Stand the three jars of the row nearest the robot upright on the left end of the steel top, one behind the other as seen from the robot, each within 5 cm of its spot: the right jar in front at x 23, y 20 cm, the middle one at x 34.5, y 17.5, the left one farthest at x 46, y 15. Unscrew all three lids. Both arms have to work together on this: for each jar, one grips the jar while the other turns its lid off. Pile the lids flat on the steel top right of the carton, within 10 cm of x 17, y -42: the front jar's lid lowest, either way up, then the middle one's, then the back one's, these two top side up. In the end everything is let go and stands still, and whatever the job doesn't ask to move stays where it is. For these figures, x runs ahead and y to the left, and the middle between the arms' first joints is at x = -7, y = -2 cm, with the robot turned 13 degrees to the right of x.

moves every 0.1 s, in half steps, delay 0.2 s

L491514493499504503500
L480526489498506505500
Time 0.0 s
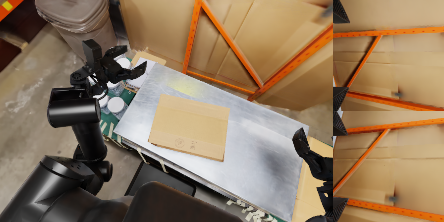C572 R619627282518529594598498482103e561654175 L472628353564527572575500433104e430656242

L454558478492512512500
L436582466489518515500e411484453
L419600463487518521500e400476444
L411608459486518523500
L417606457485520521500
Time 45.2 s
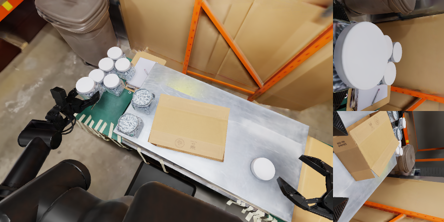C572 R585632256446543572580502560102e591602130 L401687347532544584593499464092e381625214

R410460555 L596370485507526501490
R410462555 L600372486509526501490e483468492
R407468552499498498500 L608382483506526500490e488478498
R407470552499500498500 L611384481508526499490
R404474551e557452574 L620394480508530499490
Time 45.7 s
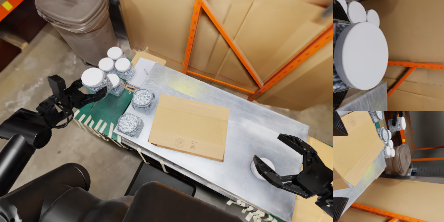C572 R564621271447542574582502558102e600598140 L424661341549544575584499446092e375615211

R406478549500500496500e557430584 L626404475508530499490
R406478549 L631420471506530500490
R402482546 L636428468506532500490e493510555
R403488548499500498500 L641444469508532499490e497520569
R403490548 L646448471509532496490
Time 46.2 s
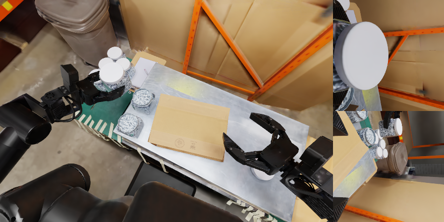C572 R540614285449542575583501556102e612579162 L454645332566545560568499426092e372612220

R401494544497498497500 L649462463507532495490
R405488547498500496500 L649468461507532495490
R407486548 L642468461507532495490
R409486547499500498500 L639464465507532497490e517482627
R435488536 L602468479507522497490e518484599
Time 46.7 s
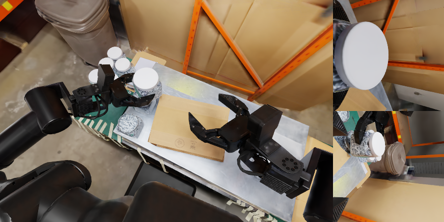C572 R518610297451542576584501554102e612557191 L486642323579543543549498413092e371612239

R455492521 L566466492507514495490
R482496514 L532470504507506495490
R494498507 L516474506507502495490
R502500504 L508474509507500495490
L508476508504500494490
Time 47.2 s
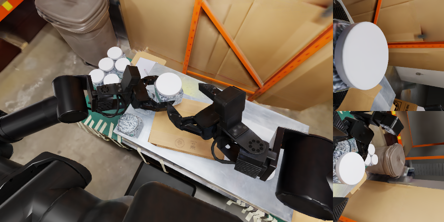C572 R506608303451543576584501554102e605550208 L503640317584544532535499407092e374608257

L507476506504500494490
L507476506504500494490
L504480505
L503486503
L503492501
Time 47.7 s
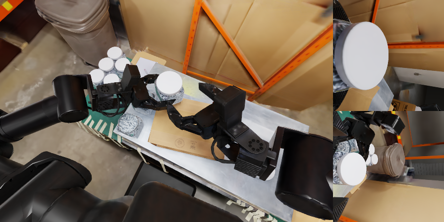C572 R506608303451543576584501554102e605550209 L504639318585542532536500407092e374608258

hold
hold
hold
R494510516
R485522530
R474540550
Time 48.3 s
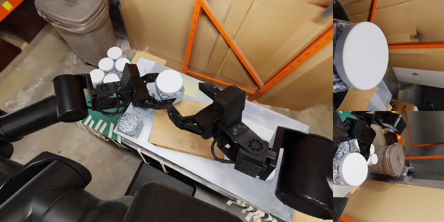C572 R506608304451543576584500554102e605551210 L504637318585541533536500407092e374608258

R465550565
R464548563
R466540553
R472528542
R475522534
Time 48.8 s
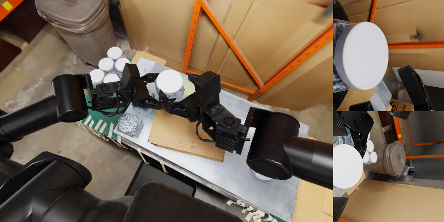C572 R498619319451543576584500554102e597555226 L504637318585541533536500407092e374608258

R483512522
R488506512
R493500505501500502460
R494498502501500502460
R498498501500500500460
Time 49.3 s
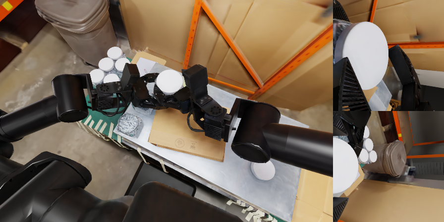C572 R495622324451543576584500554100e593557233 L504637318585541533536500407092e374608258

R498498501500500500460
R498498501500500500460
R498498501500500500460
hold
hold
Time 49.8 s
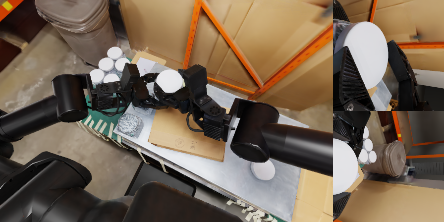C572 R495622324451543576584501554090e593558233 L504637319585541533536500407092e374608258

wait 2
R498498501500492500490 L501500497500506500490
R496498500500484500490 L500500496500514500490
R494496496500466500490 L503500492500528500490
R492496492500452500490 L504500490500540500490
R494496492500446500490 L504498490501544502490
R495496493501444502490 L501500493501546502490
R497496497503446501490 L500502496501546502490
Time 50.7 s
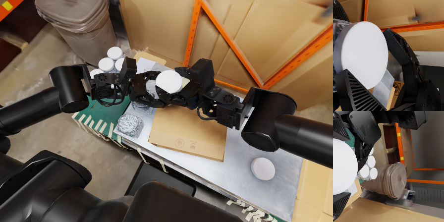C572 R492623321428544554560501580090e593559233 L504637316591540508509500400092e375605263

R497498497503446501490 L495504498502546504490e537542541
R502490504503452501490 L502494504502540499490e547572534
R505486511503460501490 L507486510501534497490
R507492510502474499490 L508484508501522497490
R507490512502488499490 L505492507499512498490
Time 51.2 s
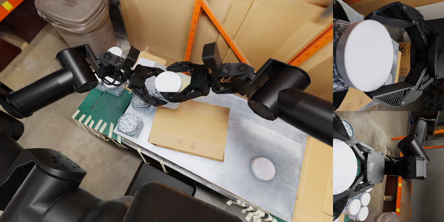C572 R490622317410543512514501599090e589563238 L503638313587541472469501405092e382606274

R503480507 L503496501497506499490
R503476507e506502498 L503502501
R502474506e507502495
R500474504 L498506496
R501488502 L499504498
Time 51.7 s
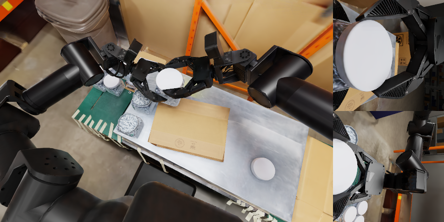C572 R491619318410544507508501600090e587565241 L504637314585541468464502407092e386610277

R500492500
R502496499
R502496499
hold
hold
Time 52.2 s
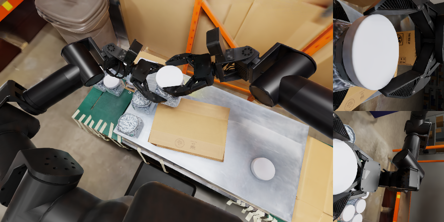C572 R491617319410543508509500600090e587564240 L504637314585541467464501407092e386611277

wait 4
R516482497 L488500523
R531466496 L476500547
R570478475502508499490 L461496586
R598502450500516500490 L450492608502498499490
R617524437498522501490 L449500621502494499490
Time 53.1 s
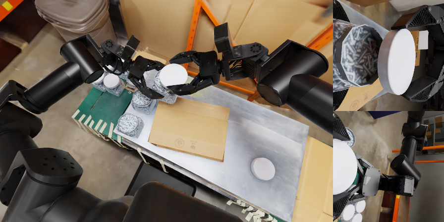C572 R498612316410543509510500600090e593563234 L498638322584541466463499407092e390612279

R613532433500522500490 L451504616
R611536429500522500490 L463538592
R611536429498522501490e563532371 L475568574
R611536429498524501490e552540365 L490594537
R609536430499526503490 L502602514
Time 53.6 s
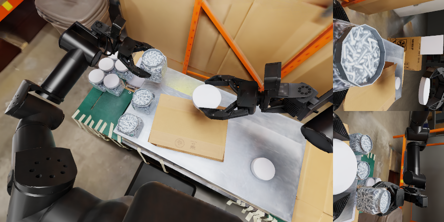C572 R524619301413543524527500596090e609564209 L486645346585542468465501406092e401617286

R607538429501526502490 L504600500
R607540429501526502490 L504596498
R607538429499526503490 L504564500
R607538429498528501490 L505538502
R607538429501530502490 L504520505
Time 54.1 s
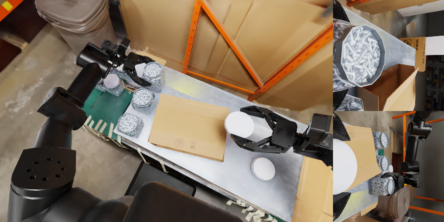C572 R555630281422543544549500587090e615578171 L485673348585541468465500406092e415625289

R605536430501530502490 L503518503
R603546430501528502490 L503510503
R601548436501528502490 L503506501
R596570440499528503490 L500506500498500501514
R585584444500524500490e456542458 L500506500498500501512
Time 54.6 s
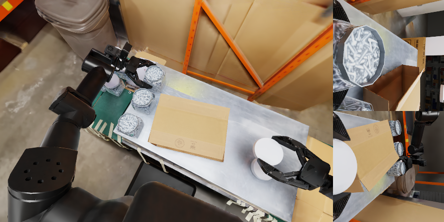C572 R582641263435543562569500572090e604594143 L486676349586540468465501406092e421625291

R557606456496518502490e475538482 L499506498499500503510e492496501
R537610475499514503490 L496510495500500504506e488496498
R520586485498508501490 L489518494499502507500
R511560489496506502490 L491516493498500505500
R506526498 L500508496
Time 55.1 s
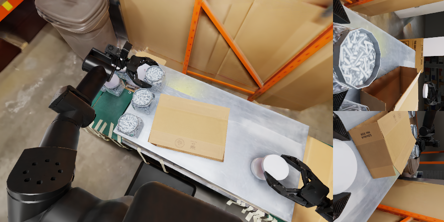C572 R595662254444542571579500562090e598602137 L486675350587539469465502406103e421625291

R501512497 L496506495
L496506500
hold
hold
hold
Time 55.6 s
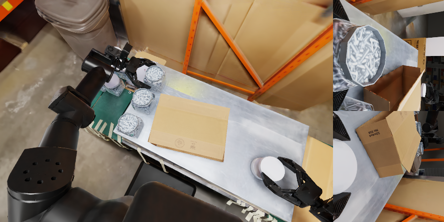C572 R596667253445543572580501560090e598603138 L486677349586541469466501406103e421625291

hold
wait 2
R502514499 L494494502
R502524499 L490486502
R500538500 L475466508
R501546502 L463452511
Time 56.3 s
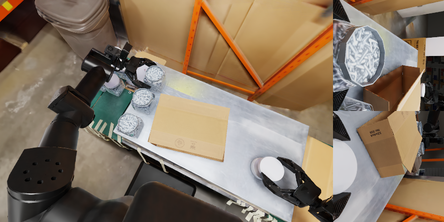C572 R596670253445543572580501560090e599604139 L485675349586541469466501406103e419624291

R501540502 L449432517
R502526504 L439420519
R502512504 L440416512501494502500
R501506502 L447414503502488499500
R501504502502500499514 L457444490501492502500
